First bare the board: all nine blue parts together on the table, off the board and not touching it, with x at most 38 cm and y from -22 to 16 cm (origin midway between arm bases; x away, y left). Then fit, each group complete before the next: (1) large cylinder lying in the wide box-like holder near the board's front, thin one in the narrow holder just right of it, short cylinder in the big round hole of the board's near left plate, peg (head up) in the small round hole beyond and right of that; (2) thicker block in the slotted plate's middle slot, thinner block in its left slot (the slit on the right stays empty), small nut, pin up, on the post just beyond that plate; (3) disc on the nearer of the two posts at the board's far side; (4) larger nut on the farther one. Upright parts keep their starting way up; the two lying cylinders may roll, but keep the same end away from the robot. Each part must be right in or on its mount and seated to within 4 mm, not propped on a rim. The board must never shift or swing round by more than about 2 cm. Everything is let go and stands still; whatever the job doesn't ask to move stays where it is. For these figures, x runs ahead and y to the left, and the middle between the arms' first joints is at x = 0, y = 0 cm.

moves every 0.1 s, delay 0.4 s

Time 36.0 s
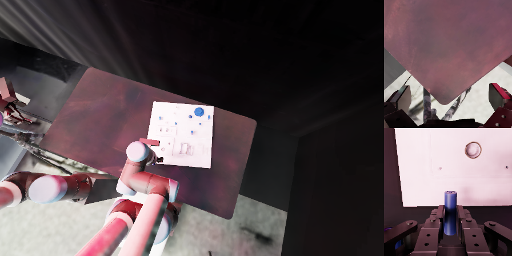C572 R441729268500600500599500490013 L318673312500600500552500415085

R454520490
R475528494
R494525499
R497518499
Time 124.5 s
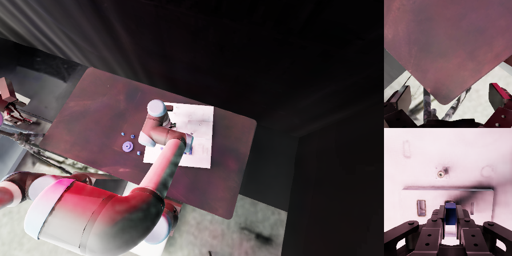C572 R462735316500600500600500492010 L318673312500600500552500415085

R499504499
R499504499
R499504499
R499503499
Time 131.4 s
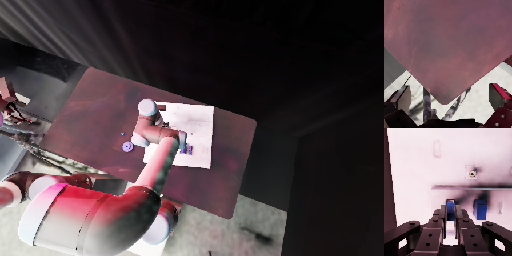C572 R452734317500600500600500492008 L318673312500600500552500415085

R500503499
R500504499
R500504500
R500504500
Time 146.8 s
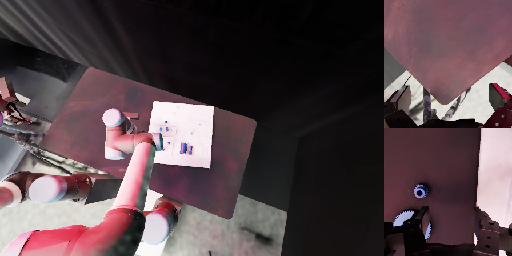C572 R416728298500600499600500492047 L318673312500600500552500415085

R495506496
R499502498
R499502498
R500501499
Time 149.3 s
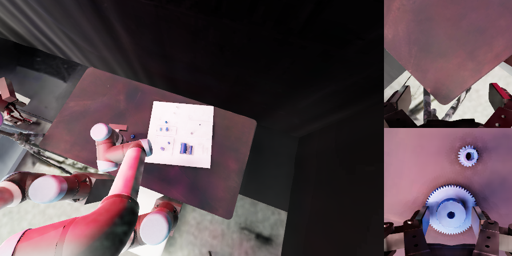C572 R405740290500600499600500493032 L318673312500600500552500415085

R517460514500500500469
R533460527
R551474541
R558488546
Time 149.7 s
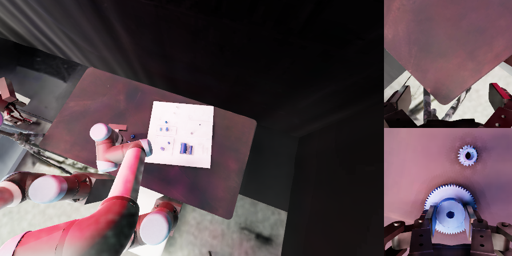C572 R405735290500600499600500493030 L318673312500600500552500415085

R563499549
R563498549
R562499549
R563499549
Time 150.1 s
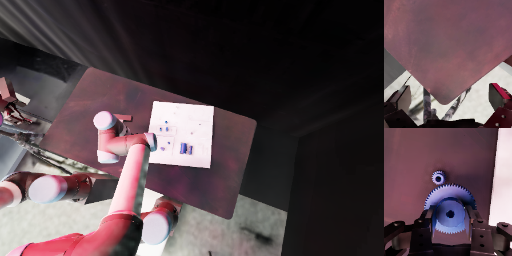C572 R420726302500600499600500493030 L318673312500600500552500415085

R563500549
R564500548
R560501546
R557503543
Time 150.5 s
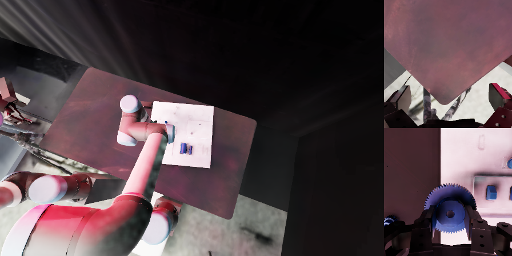C572 R443726320500600499600500493030 L318673312500600500552500415085

R541510531
R528516520
R512516509
R507512505
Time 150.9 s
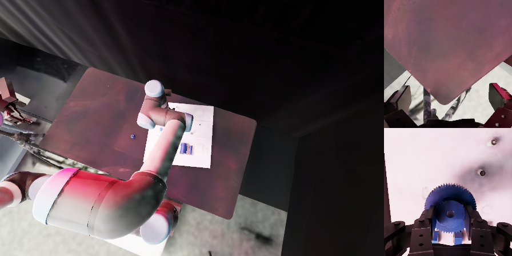C572 R464726337500600499600500493030 L318673312500600500552500415085

R502505501
R502502500
hold
hold
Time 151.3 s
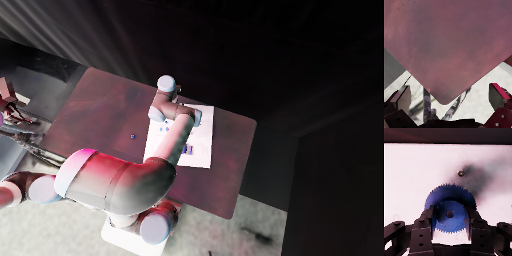C572 R471731343500600499600500493030 L318673312500600500552500415085

R501501499
R501502499
hold
R501502499
R501502499
R501503499
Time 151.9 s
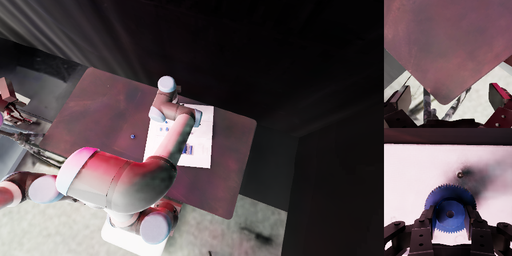C572 R471732342500600499600500493030 L318673312500600500552500415085

R500503500
R500503500
R500503500
R500503500
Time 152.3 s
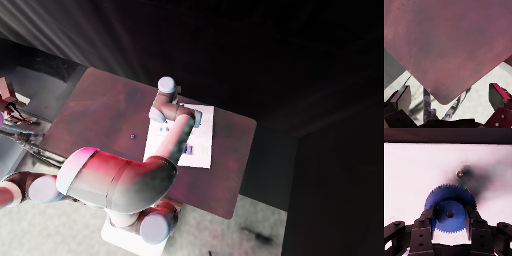C572 R471732342500600500600500493030 L318673312500600500552500415085

R500504500
R500504499
R500504499
R500503499
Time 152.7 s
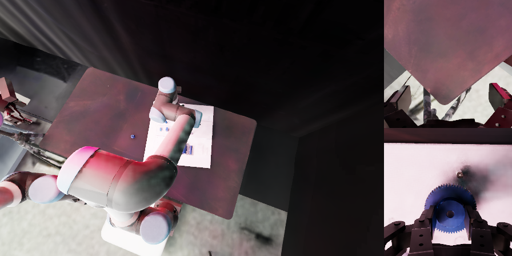C572 R471733342500600500600500493030 L318673312500600500552500415085

R500503500
R500503500
R500504500
R500504500
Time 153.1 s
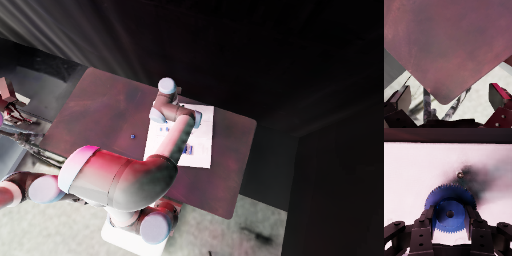C572 R471734342500600500600500493030 L318673312500600500552500415085

R500504499
R500503499
R500503499
R500503500
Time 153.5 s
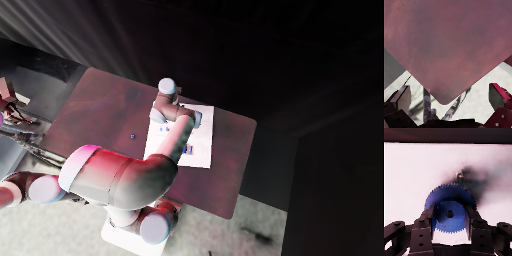C572 R471735342500600500600500493030 L318673312500600500552500415085

R500504500
R500504500
R500504499
R500503499
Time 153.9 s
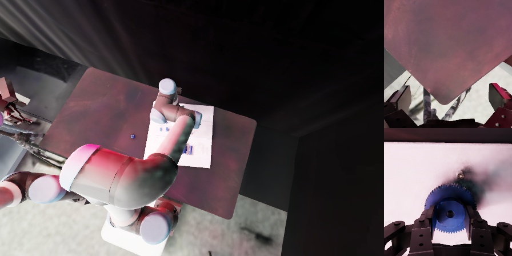C572 R471736342500600500600500493030 L318673312500600500552500415085

R500503499
R500502500
hold
hold
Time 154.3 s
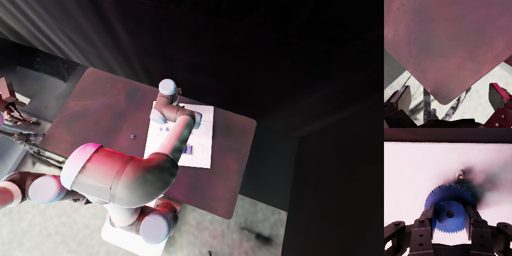C572 R471737342500600500600500493030 L318673312500600500552500415085

hold
R500501500500500500514
R500500500500500500512
R500489500500500500512
R499479499500500500508
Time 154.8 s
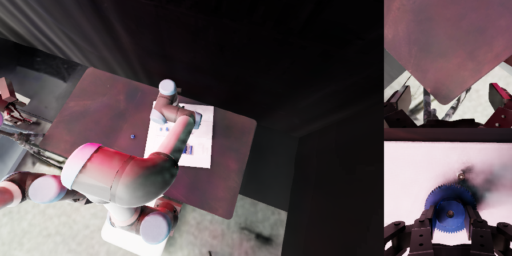C572 R471737342500600500600500493030 L318673312500600500552500415085

R480473489
R460476478
R441484467
R436492463
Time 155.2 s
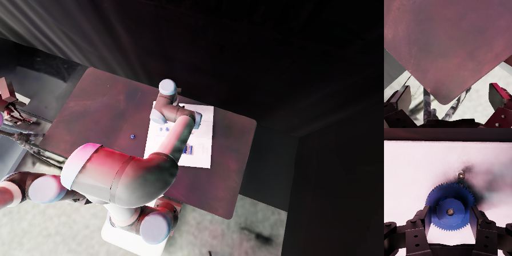C572 R471735342500600499600500493042 L318673312500600500552500415085

R432497461
R432498462
R432498461
R433498461
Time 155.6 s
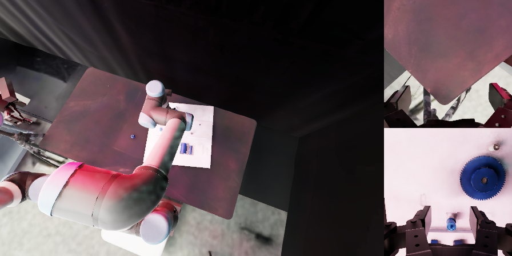C572 R454729331500600499600500493042 L318673312500600500552500415085

R437499463
R440501466
R457507475
R471512483
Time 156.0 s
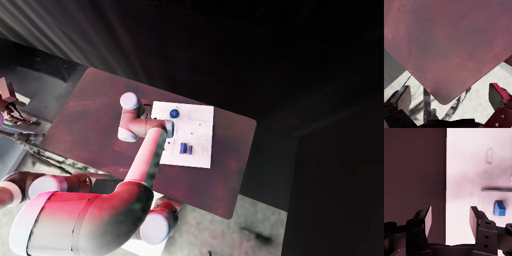C572 R429729317500600499600500493042 L318673312500600500552500415085

R488509493
R494503497
hold
hold
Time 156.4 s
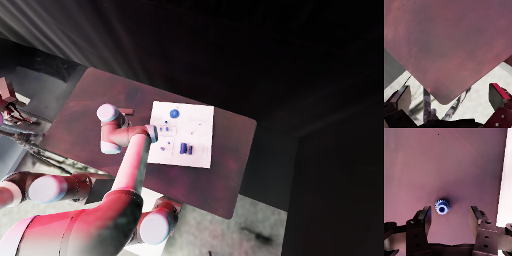C572 R412731307500600499600500493042 L318673312500600500552500415085

R499511499500500500487
R498522499500500500487
R498522499500500500487
R499513499
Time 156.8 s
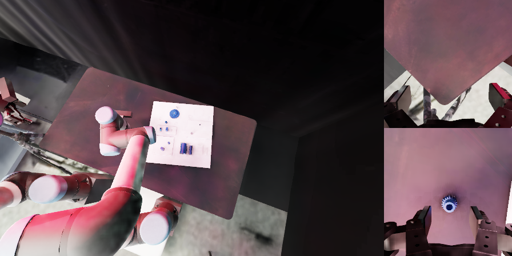C572 R411733306500600499600500493042 L318673312500600500552500415085

R500505499
R500502499
hold
hold
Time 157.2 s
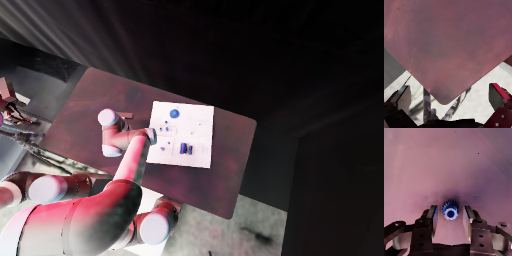C572 R411739306500600500600500492029 L318673312500600500552500415085

hold
R500500500500500500470
R500500500500500500470
R500499500500500500471
R500499500500500500485
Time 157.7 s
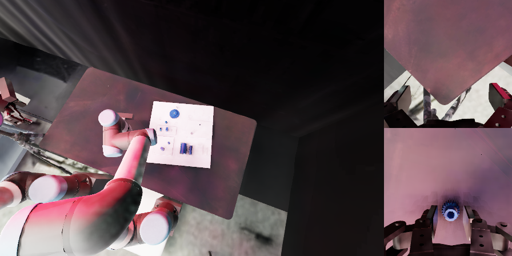C572 R411739306500600499600500492029 L318673312500600500552500415085

R500486500500500500487
R500473501500500500487
R515460512500500500487
R529458522
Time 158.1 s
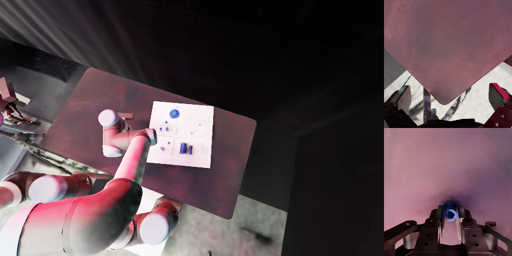C572 R411739306500600499600500492013 L318673312500600500552500415085

R548472535
R555488541
R561499545
R561499545
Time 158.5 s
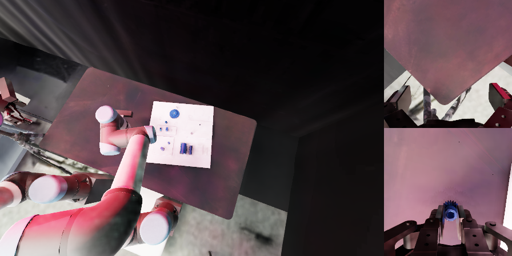C572 R415728309500600499600500493013 L318673312500600500552500415085

R562499544
R562500544
R561500544
R561500544
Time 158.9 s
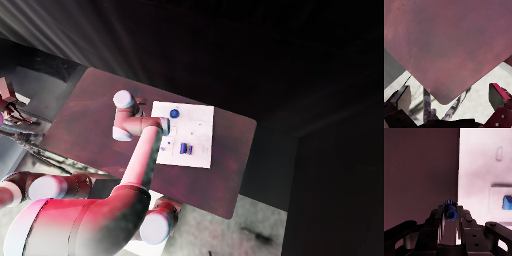C572 R436725324500600499600500493013 L318673312500600500552500415085

R558502541
R555503538
R540510528
R527514519
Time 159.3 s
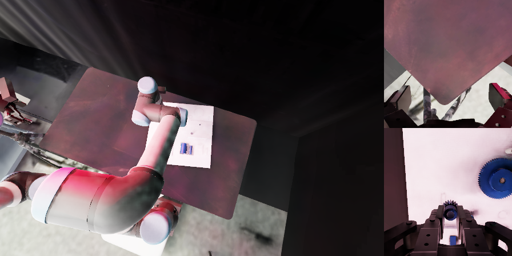C572 R458725341500600499600500493013 L318673312500600500552500415085

R511515508
R506512504
R502506501
R501503500
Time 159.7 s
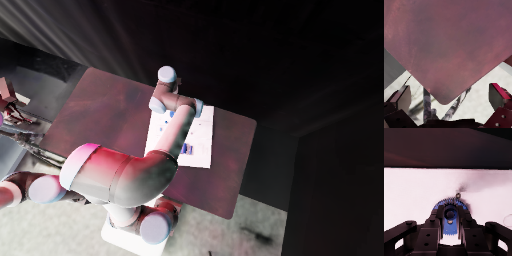C572 R473728352500600499600500493013 L318673312500600500552500415085

hold
hold
R501501499
R501502499
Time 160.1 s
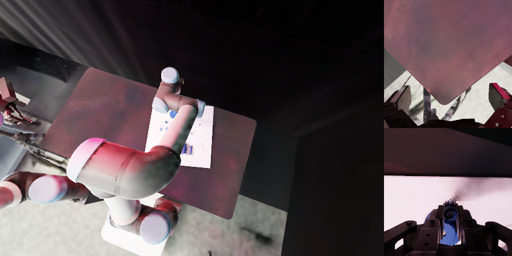C572 R474731353500600499600500493013 L318673312500600500552500415085

R501503499
R501503500
R501503500
R501503500
R501504500
R501504500
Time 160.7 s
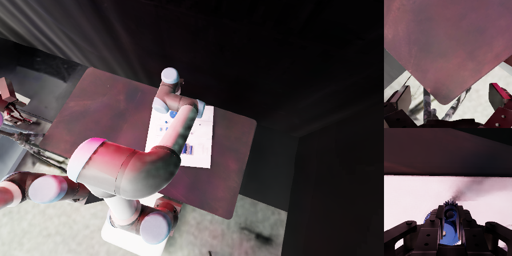C572 R474731352500600499600500493013 L318673312500600500552500415085

R500504499
R500504499
R501504499
R501504500
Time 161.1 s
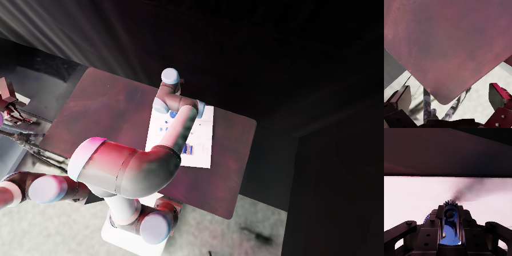C572 R475732353500600499600500493013 L318673312500600500552500415085

R500504500
R500504500
R500504499
R500504499
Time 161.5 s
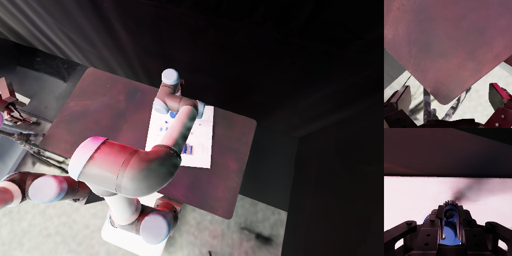C572 R475733353500600499600500493013 L318673312500600500552500415085

R500504499
R500504500
R500504500
R500504500
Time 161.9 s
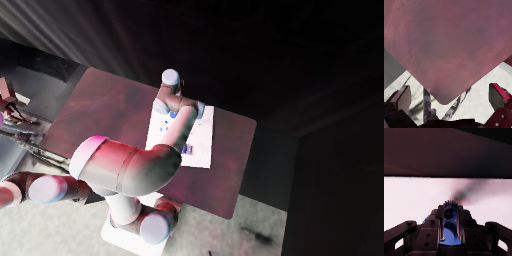C572 R475734353500600499600500493013 L318673312500600500552500415085

R500503500
R500504499
R500504499
R500504499
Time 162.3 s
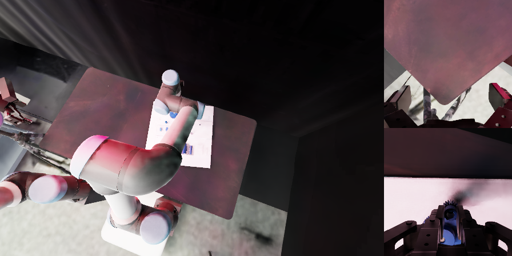C572 R475735353500600499600500493013 L318673312500600500552500415085

R500504500
R500504500
R500504500
R500504500
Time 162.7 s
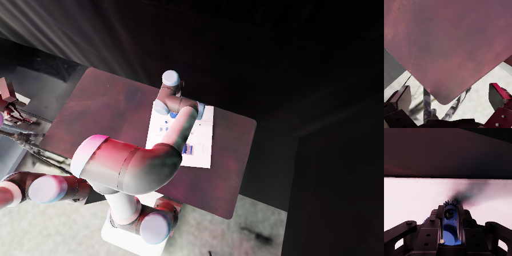C572 R475736353500600499600500493013 L318673312500600500552500415085

R500504499
R500503499
hold
hold
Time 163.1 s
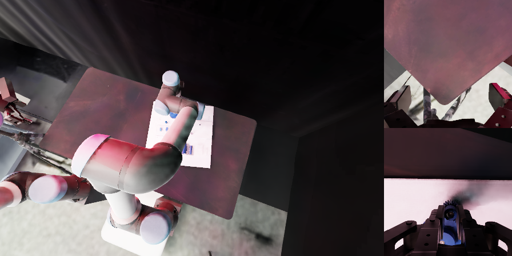C572 R475737353500600499600500493013 L318673312500600500552500415085

hold
R500500500500500500531
R500500500500500500531
R500491500500500500531
R500481500500500500523
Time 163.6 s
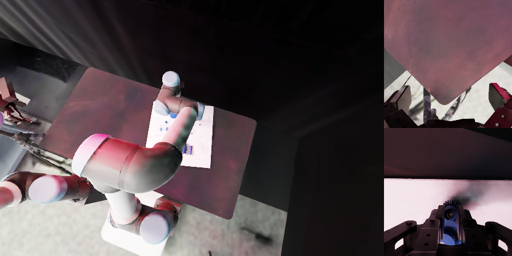C572 R475737353500600499600500493013 L318673312500600500552500415085

R500460496500500500512
R501446492
R503437479
R505438468
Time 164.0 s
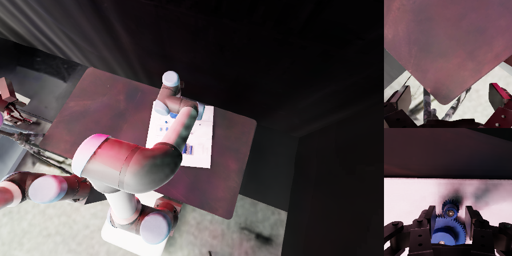C572 R475735352500600499600500493044 L318673312500600500552500415085

R506448458
R506458455
R505473462
R504481471
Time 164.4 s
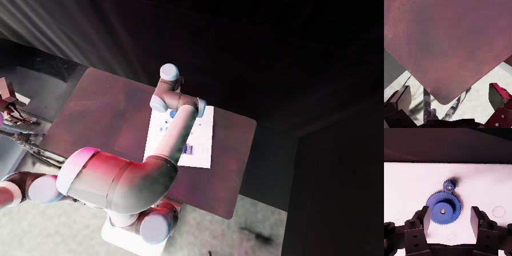C572 R475715345500600498600500493045 L318673312500600500552500415085

R502491486
R501495494
R500498500
R500498500
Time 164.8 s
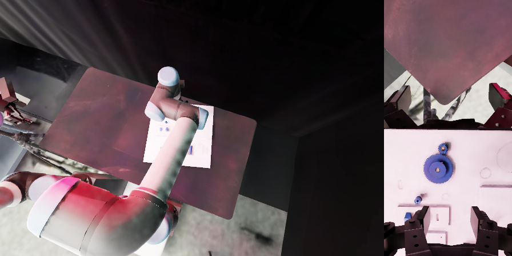C572 R477704331500600499600500493045 L318673312500600500552500415085

hold
hold
hold
hold
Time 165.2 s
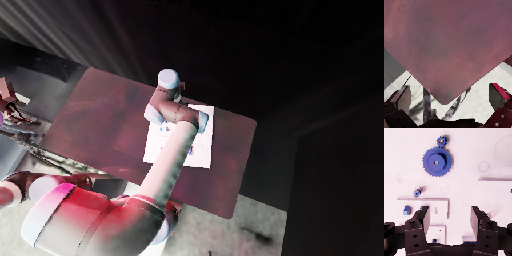C572 R477703330500600499600500493045 L318673312500600500552500415085

hold
hold
hold
hold
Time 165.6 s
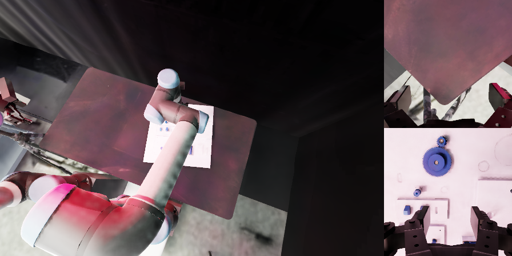C572 R477703330500600499600500493045 L318673312500600500552500415085

hold
hold
hold
hold
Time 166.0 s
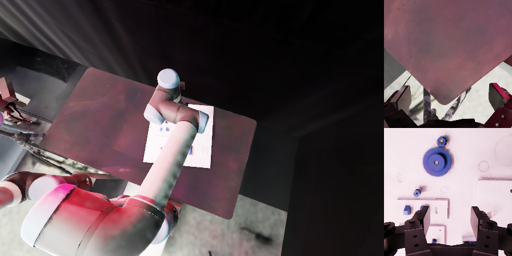C572 R477703330500600499600500493045 L318673312500600500552500415085

hold
hold
hold
hold
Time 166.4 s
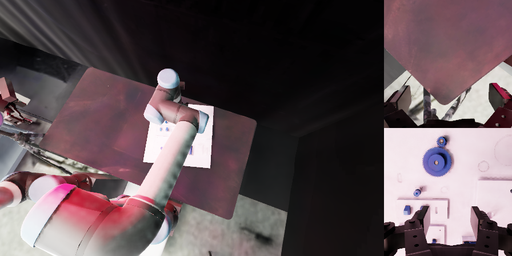C572 R477703330500600499600500493045 L318673312500600500552500415085

done
